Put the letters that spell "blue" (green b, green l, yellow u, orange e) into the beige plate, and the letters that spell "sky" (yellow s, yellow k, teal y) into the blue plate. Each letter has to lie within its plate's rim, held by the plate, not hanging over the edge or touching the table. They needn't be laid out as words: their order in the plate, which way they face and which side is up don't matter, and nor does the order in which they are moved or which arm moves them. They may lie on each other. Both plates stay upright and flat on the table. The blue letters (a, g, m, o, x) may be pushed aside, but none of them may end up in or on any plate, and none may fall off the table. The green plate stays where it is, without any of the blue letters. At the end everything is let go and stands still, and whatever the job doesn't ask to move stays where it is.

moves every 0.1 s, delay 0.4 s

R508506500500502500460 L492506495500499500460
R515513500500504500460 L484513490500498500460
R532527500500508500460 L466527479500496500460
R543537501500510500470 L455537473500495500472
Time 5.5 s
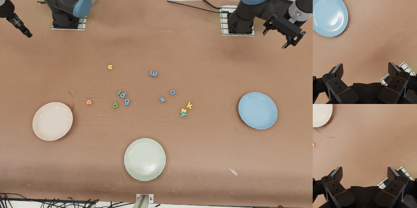C572 R363680392501600502429499570085 L625683381501600501427500569085

R554546501500514500484 L445546467500492500487
R555548501500516500500 L445547467501491500500
R557550501500519500500 L444548467501490500500
R557550502500520500500 L444548467501490500500
R557550503501521500500 L443547467500489500500
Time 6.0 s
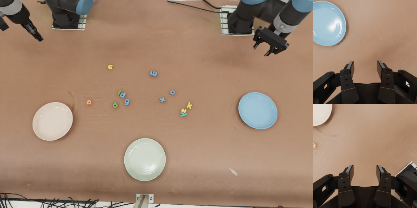C572 R377692391501600501439499579040 L609694371500600500423500564042

R557550503501521500500 L443546466500489500500
R556550503501520500500 L443546466500490500500
R556550503500519501500 L443546465500490500500
R556550503500516501500 L443546466500491500500
R556550503500514501500 L443546466500492500500
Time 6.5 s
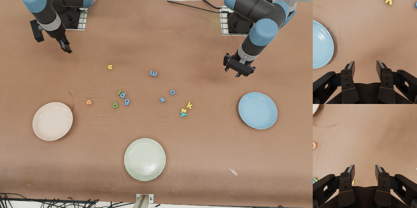C572 R402713390501600500467500594040 L583715355500600500413500550042

R552547503501510500500 L446544467500495499500
R548543503501508500500 L449542469500496499500
R534531503501504500500 L463531478
R523521503 L475522486
R509509502 L490510495
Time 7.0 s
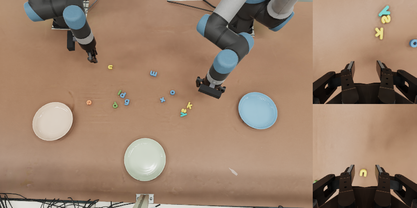C572 R428735390500600499491501600040 L557735339500600500408500538042

R504505501 L496505498
hold
hold
L500502501
L500502501
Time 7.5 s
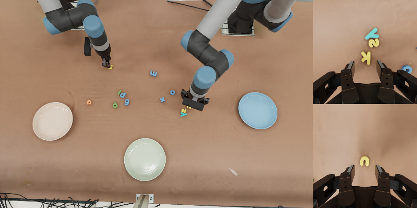C572 R438744390500600500495500600040 L546744332500600500407500536042

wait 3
R499508500500502500500 L500508500501502500500
R498515500500505500500 L499516500
R498522499500506500500 L499523499500503500500
R497523499500505500500 L499524499
R498520500 L500520500
R498515501 L501515501
R499509501 L501509502
R499506501 L501507502
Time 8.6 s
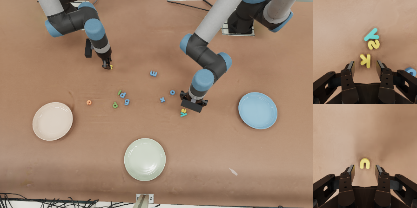C572 R438750390500600500500500600040 L546750332500600500408500539042

R499503501 L501504501
R499502501 L501503501
L501502501
L501502501
R499500500500500500460 L501501501501501500460
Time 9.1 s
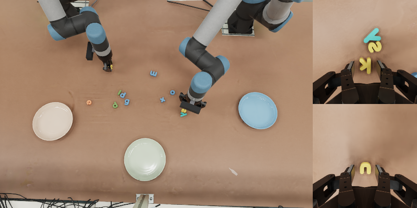C572 R437754390500600500501500600040 L546754332500600500408500539042

R499500500500500500460 L501500501500501500460
R499499500500500500461 L501500500500501500460
R500499500500500500475 L500499500500500500473
R500494500500500500480 L500494500500500500479
R500490500500500500480 L500489500500500500479
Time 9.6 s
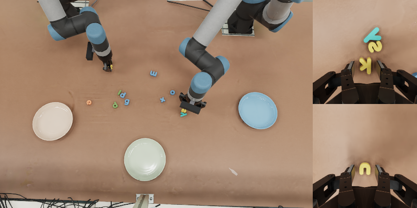C572 R437755390500600500501500600025 L546755332500600500408500540027

R498481497500500500480 L503481499500500500479
R497475494 L505475498
R494475490 L509475498
R493480488 L511479497
R494488489 L510486498
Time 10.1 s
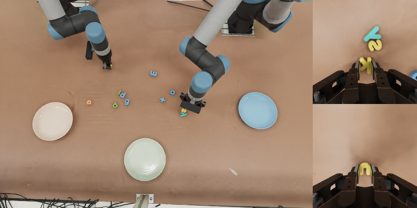C572 R437752390500600500501500600020 L546752333501600500408501540020

R496491492 L508490498
R499495496 L504495500
R500496497 L503497500
R501497498 L501498500
R501497498 L501497500
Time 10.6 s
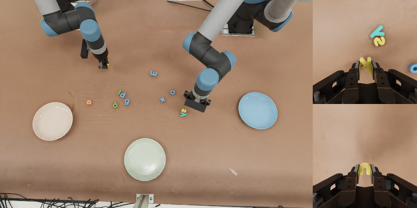C572 R434745387500600501501499600020 L550745332501600500408501540020

R501497498 L500497500
R500498499 L500498500
hold
hold
hold
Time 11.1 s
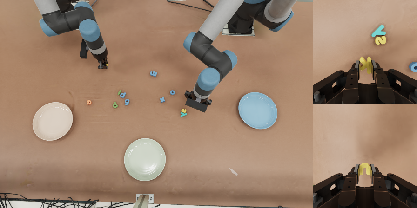C572 R434744386500600500501500600020 L551744332501600500408501540020

hold
R494497492 L509498499
R487495483 L517495498
R473491465 L536492497
R463490454 L549491497
R454493444 L562493496
R453498442 L566495495
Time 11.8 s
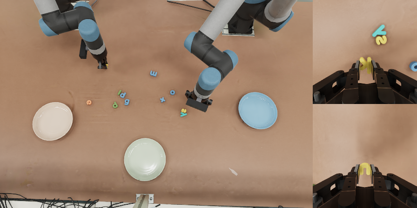C572 R432743384500600500501500600020 L553743331501600500408500540020

R452501440 L568498495
R452502440 L569500495
R451502440 L568501495
R451503440 L568500495
R452503441 L568500495
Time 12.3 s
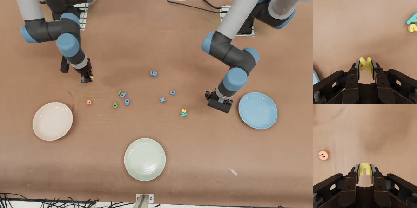C572 R412740360500600500501500600020 L580740329501600500408500540020

R452503441 L568500495
R452505441 L566507495
R451507441 L564513496
R461520453 L545523497
R472532466 L527529499
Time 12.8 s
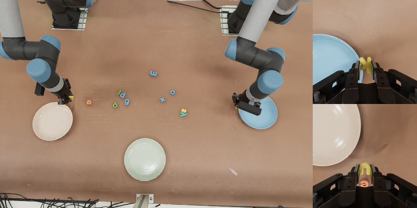C572 R390740332500600500501500600020 L611741326501600500408500540020

R487534484 L509527500
R494526493 L505520501
R499516499 L501512501
R499512500 L500510501
R499508501501500500514 L500506501500500500514
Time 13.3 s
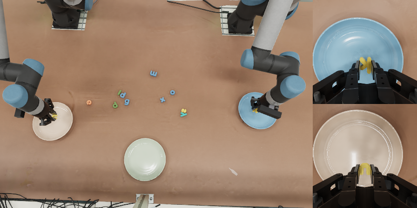C572 R374746314500600500501500600020 L629748325500600500408500540020

R500505501501500500514 L500504501500500500514
R500504501501500500514 L500502501500500500514
R500504501500500500509 L500502500501500500509
R500504501
R500503501
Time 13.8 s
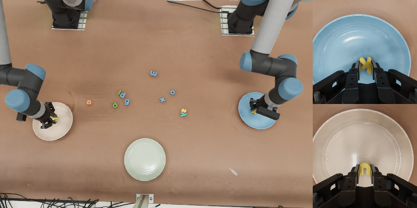C572 R373751312500600500501500600026 L630752325500600500408500540025

hold
hold
hold
hold
R501489501500500500514 L498488500500500500509
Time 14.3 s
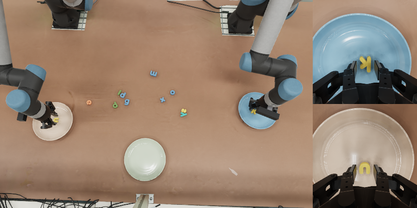C572 R374752313500600500501500600034 L630752325500600500408500540034

R503477502500500500514 L497476500500500500509
R522467511500502500514 L472467500499499500509
R541465520 L449467499
R561475531500507500500 L425478499499498500500
R568487535499510500500 L420488498500497500500
R573496538499514500500 L415497499500495500500
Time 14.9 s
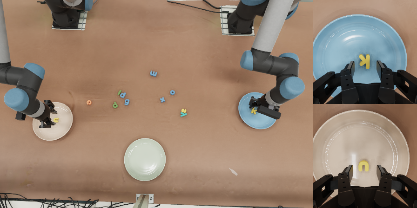C572 R375747314500600501502499600048 L628746325500600501408500540043

R572497537499515500500 L415498499500494500500
R572497537500516500500 L415499500499493500500
R572497537500517500500 L415499500499493500500
R573497538499516500500 L416499500500494500500
R572497538499515500500 L416500500500495500500
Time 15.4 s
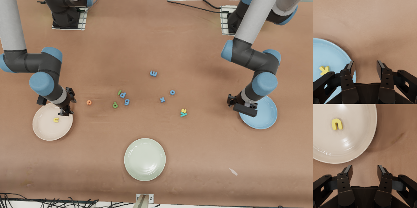C572 R405741329500600500518500598048 L592741326500600501406500534043

R569501536499512500500 L419504500500496500500
R565505534500509500500 L422508501500497500500
R547507524500504500500 L443509501
R531506516 L462508501
R513502506 L484505500
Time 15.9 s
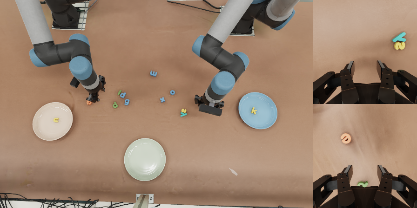C572 R437742345500600501542499591048 L554741326500600500403500525043

R507500502 L492502500
R502498500 L497500500
R502498500 L498499500
R502498500 L498499500
R502498500
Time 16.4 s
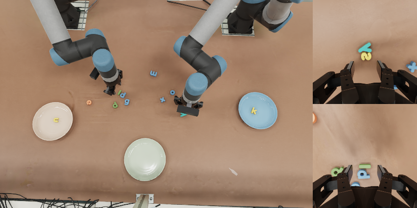C572 R450744352500600501545499589048 L539744326500600500403500524043

R502499500
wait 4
R500507499 L500507500
R499514499 L500515501
R499523500 L500523501
R498526501 L500525501
R498523501 L501521501
R498517502 L502517502
R498511502 L502511502
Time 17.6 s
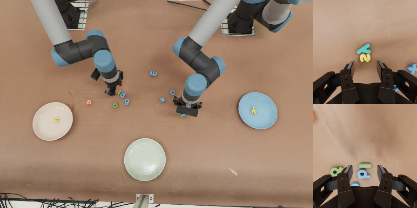C572 R451748352500600500545500589048 L538748326500600500403500524043

R498510502 L502509502
R498507502 L502506502
R498505502 L502504502
R498504502 L501503501
R498504502 L501503501
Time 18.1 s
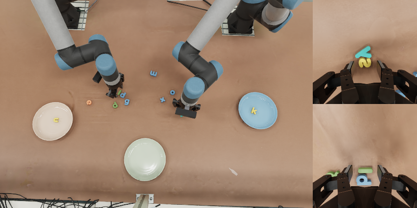C572 R451754352500600500545500590048 L538754326500600500403500524043

R498503501500501500460 L501503501500499500460
R499501501500501500460 L501501501500499500460
R499500500500500500460 L501500501500500500460
R500499500500500500467 L501499500500500500472
R500494499500500500472 L500494500500500500477
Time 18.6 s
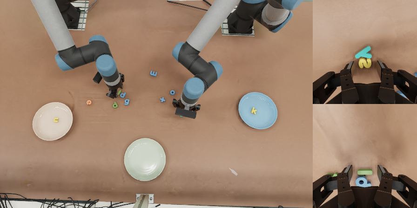C572 R451755352500600500545500589048 L538755326500600500403500524043

R500489499500500500472 L500489500500500500477
R497480498500500500472 L503481500500500500477
R495474496 L505475499
R491474493 L510475498
R490479492 L512478498
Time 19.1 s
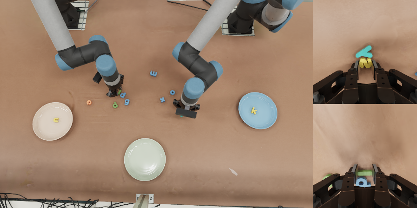C572 R451754352500600501545499589028 L538754327501600501403500523023

R491486493 L511486498
R494489494 L508490498
R497493496 L505495498
R499495497 L504496499
R500496498 L502498499
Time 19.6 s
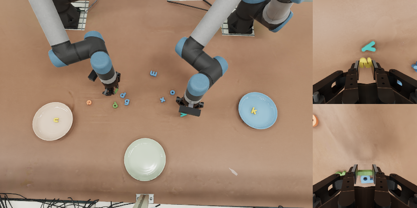C572 R447746351500600501545499589028 L542745327501600500403500523023

R500496498 L502498499
R500496498 L502498499
R500497499 L502498499
L501499499
hold
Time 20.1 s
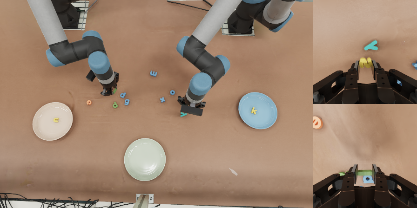C572 R446745350500600501545499589028 L543745327501600500403500523023

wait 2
R490497495 L512496498
R479494491 L523494497
R456491481 L548491494
R441491476 L563490493
R428494471 L578493491
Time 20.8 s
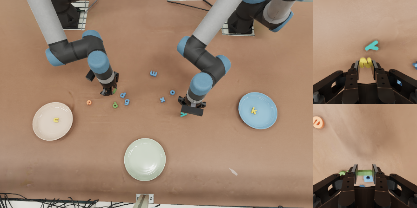C572 R446744350500600501545500589028 L544744327500600500403500523023

R427498471 L579496491
R425501471 L581500490
R425502471 L581500490
R425502470 L581501490
R426503470 L581500491
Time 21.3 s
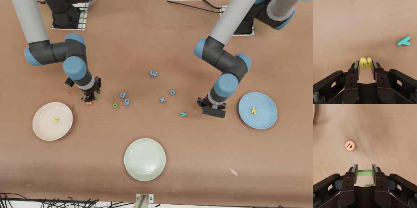C572 R420740338500600500545500589028 L572741323500600500403500523023

R426504470 L580500491
R426505470 L580501491
R438519475 L568515493
R451533480 L554529494
R474536490 L529533496
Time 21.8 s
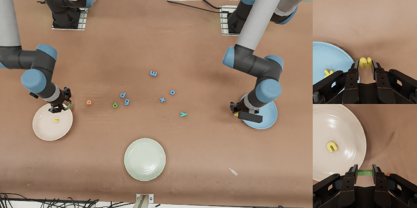C572 R385740325500600500545500589028 L609741317500600500403500523023

R488529495 L513527498
R499518500 L502518501
R500514501 L501513501
R500508502500500500514 L500507501500500500514
R500507502501500500514 L500504501500500500514
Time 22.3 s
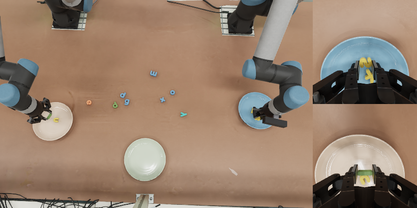C572 R366749316500600500545500589028 L630749314500600500403500523023

R500505503501500500514 L500503501501500500514
R501505502501500500509 L500502501501500500509
R501504502
R501504501
R501503502
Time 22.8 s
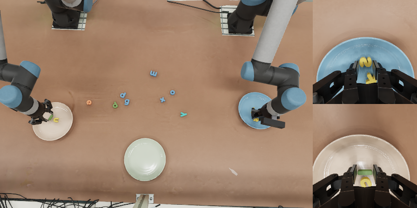C572 R365751316500600500545500589041 L630752315500600500403500523037

R501502501
hold
hold
hold
R501492500 L499490500
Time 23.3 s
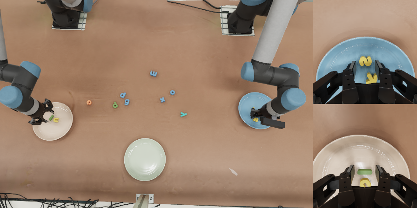C572 R365752317500600500545500589041 L630752315500600500403500523037

R502483501 L498480500
R516470503 L478468501500502500500
R530463505499501500500 L459464501499503500500
R550471509499505500500 L437474502499510500500
R560484511499509500500 L429487502499516500500
R568494514500512500500 L423496502499524500500
R568496514500514500500 L423497502499528500500
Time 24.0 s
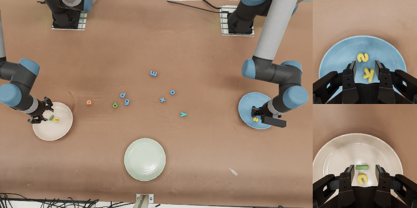C572 R370745318500600501545499589041 L624744316500600501403500525037

R567497515500516500500 L423498502500532500500
R567497514499518500500 L423499502500534500500
R567497514499518500500 L423499503500534500500
R568497514500517500500 L423499503499534500500
R568500514500515500500 L423500503500530500500
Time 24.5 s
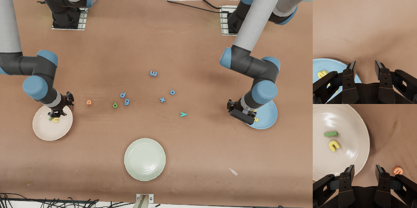C572 R399741323500600501561500579041 L591741318500600500418500557037

R568501514500514500500 L423501503500528500500
R561505512500510500500 L428505504500520500500
R556507511500508500500 L433508504499515500500
R539508507500504500500 L452509502500507500500
R526506505 L468507501500503500500
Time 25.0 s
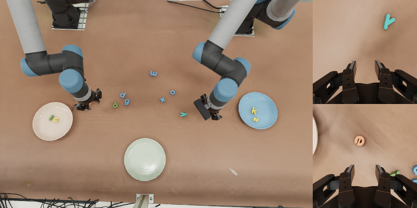C572 R427741329500600500579500562041 L560741319500600500452500588037

R510503501 L486503500
R505501500 L493501501
R501499499 L498499500
R501499499
hold
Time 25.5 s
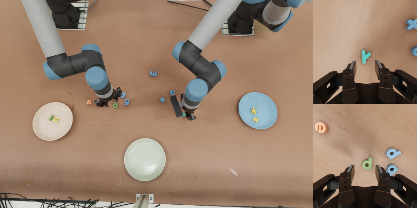C572 R447744333499600501584500554041 L537744321500600500468500595037

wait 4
R501507500 L500507500
R501515500500502500500 L500515500500498500500
R501522500 L501523501
R500525501500503500500 L501525501500497500500
R500521502 L502521502
R499516503 L501516502
R499510503 L502511502
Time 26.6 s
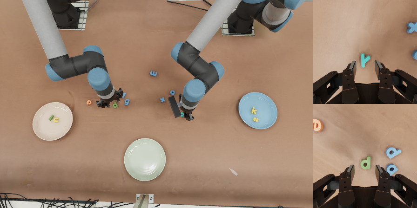C572 R447748333500600500585500553041 L536748321500600500466500594037

R499508503 L502509502
R499505502 L502506502
R499503502 L502504502
R499502502 L502503502
R499502502 L502503501
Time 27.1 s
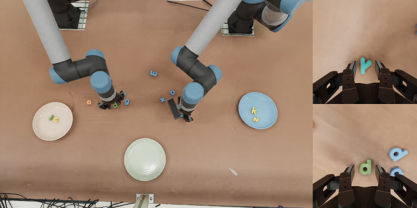C572 R448754332500600500586500552041 L536754321499600500465500594037

R499502502501500500460 L501502501500500499463
R499501502501500500460 L501500500500500499463
R499500501500500500460 L501499500500500500464
R499499500500500500474 L500499500500500500478
R499494500500500500478 L500494500500500500480
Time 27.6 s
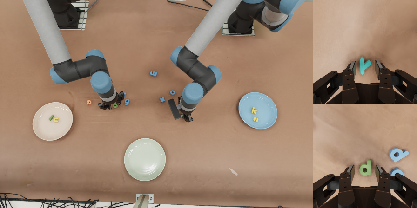C572 R448755333500600500586500552041 L536755321500600500465500594036

R499490500500500500478 L500489500500500500480
R497481498500500500478 L503480500500500500480
R494474496 L505474499
R490474495 L509474498
R487478494 L512478498
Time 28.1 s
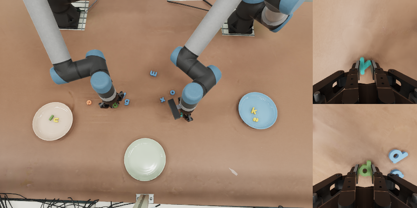C572 R447754334500600501585500552022 L537754321501600500465500594020

R489485494 L511485498
R492488496 L508489499
R496493497 L504494499
R498494497 L502496499
R499496498 L502497499
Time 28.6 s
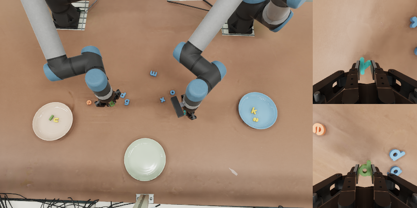C572 R444746332500600501585500552022 L540746322501600500465500594020

R499496498 L501497499
R499496498 L501497499
R499496498
R499497499
R499498499
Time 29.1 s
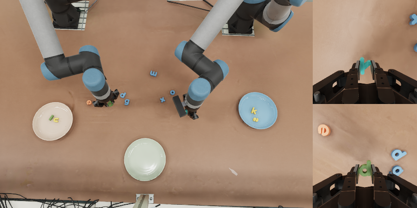C572 R443745332500600501585500552022 L541745321500600500465500594020

R499498499
hold
hold
hold
hold
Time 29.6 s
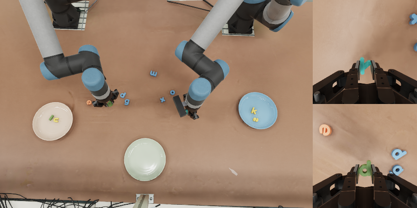C572 R442744332500600501585500552022 L541744321501600500465500594020

R494498497 L510497501
R487496494 L521494502
R472493488 L545492505
R462491483 L561491507
R450493479 L575494509
R446495477 L577497509
R443498476 L579501510
R443499476 L579501509
R443501476 L579502510
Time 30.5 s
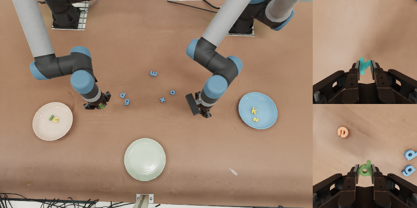C572 R430741326500600500585500552022 L562740323500600500465500594020

R443502476 L579502510
R443504476 L578502510
R443504476 L578502510
R449514478 L578503510
R454524481 L579504510
